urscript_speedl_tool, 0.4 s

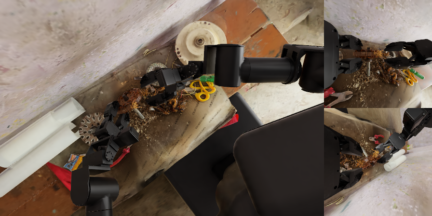R -64 866 83, -74 62 -26, -33 0 94, 47. L -161 886 25, 14 73 67, 54 51 -67, 28. Camera 957, 0 100 3, 100 0 0

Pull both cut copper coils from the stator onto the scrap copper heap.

speedl(in_tool([0.003, 0.001, 0.000, 0.01, 0.00, 0.00]), a=5) # right
rq_move(251) # right
speedl(in_tool([0.000, 0.000, 0.000, 0.00, 0.00, 0.00]), a=5) # left
rq_move(255) # left
